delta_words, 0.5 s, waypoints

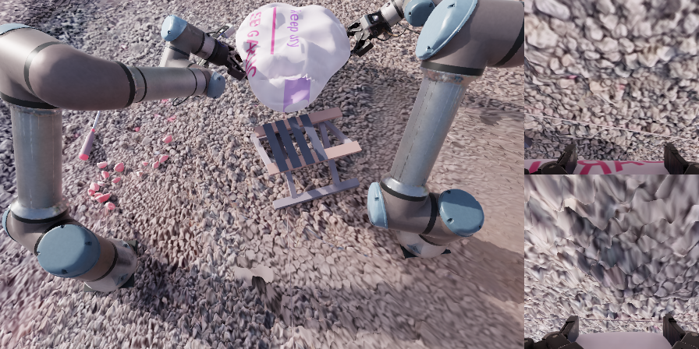R 295 781 925, -71 70 -6, 8 0 -100, 88. L -70 777 827, 68 70 21, -29 0 96, 87. Camera 894, -2 89 45, 100 2 0

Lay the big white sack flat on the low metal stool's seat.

R left 3 up 34 near 22 ccw 2 L right 12 up 42 near 31 tipaway 1 ccw 2 tipright 1 open 1
